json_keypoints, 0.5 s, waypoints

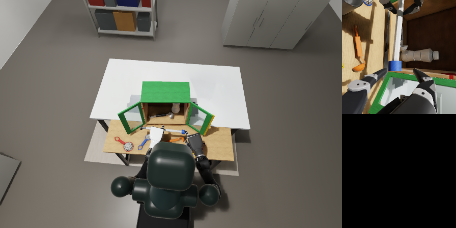R 372 -95 204, 72 46 -51, 54 8 84, 46, tips 22 63 204, 17 127 203, 3 69 135, -20 76 137, -43 84 138. L 410 53 169, 72 -32 -61, 64 -2 77, 15, tips 7 93 183, 9 131 179, 20 97 133, 42 104 129, 65 111 125. Camera -82 -16 1277, 49 2 -87, 9 -100 2
{"right": {"points": [284.8, -150.7, 264.9, 353.8, -97.6, 176.0, 389.6, -92.6, 231.5], "thumb": [21.5, 62.7, 204.2], "index": [17.5, 127.3, 202.5], "middle": [3.4, 68.7, 134.7], "ring": [-20.2, 76.4, 136.8], "little": [-43.1, 84.4, 138.0]}, "left": {"points": [323.3, 91.6, 243.0, 421.0, 52.9, 182.5, 398.8, 53.6, 156.1], "thumb": [6.7, 92.8, 183.3], "index": [9.4, 130.5, 179.2], "middle": [19.6, 96.9, 132.6], "ring": [41.9, 103.8, 129.0], "little": [64.7, 110.8, 125.3]}}

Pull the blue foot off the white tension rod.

{"right": {"points": [284.2, -147.1, 264.0, 352.4, -93.2, 174.0, 391.2, -89.9, 233.4]}, "left": {"points": [307.9, 106.7, 238.1, 402.7, 61.7, 179.0, 390.4, 60.9, 163.3]}}
